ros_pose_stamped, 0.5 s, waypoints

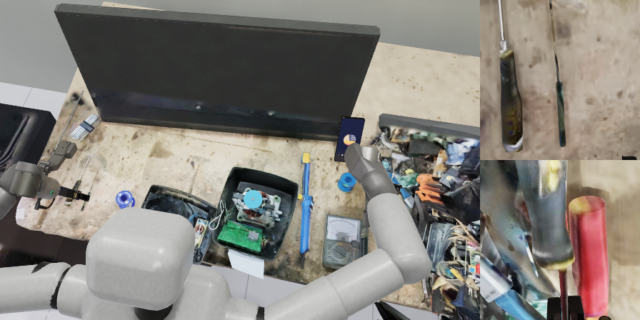R 496 -527 55, 14 -49 -86, 11 87 -48, 5. L 290 392 95, 29 -2 -96, -3 -100 1, 72. Camera -110 -185 1237, 47 10 -88, 20 -98 0
right_pose: {position: {x: 0.4958, y: -0.5268, z: 0.0546}, orientation: {x: 0.038, y: 0.964, z: -0.250, w: 0.081}}
right_gripper: {position: 0.0053}
left_pose: {position: {x: 0.2896, y: 0.3921, z: 0.0948}, orientation: {x: 0.989, y: -0.016, z: 0.146, w: 0.005}}
left_gripper: {position: 0.0718}

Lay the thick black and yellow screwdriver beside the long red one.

right_pose: {position: {x: 0.5127, y: -0.5183, z: 0.0610}, orientation: {x: 0.037, y: 0.965, z: -0.246, w: 0.082}}
right_gripper: {position: 0.0000}
left_pose: {position: {x: 0.2896, y: 0.3921, z: 0.0948}, orientation: {x: 0.989, y: -0.017, z: 0.146, w: 0.006}}
left_gripper: {position: 0.0724}
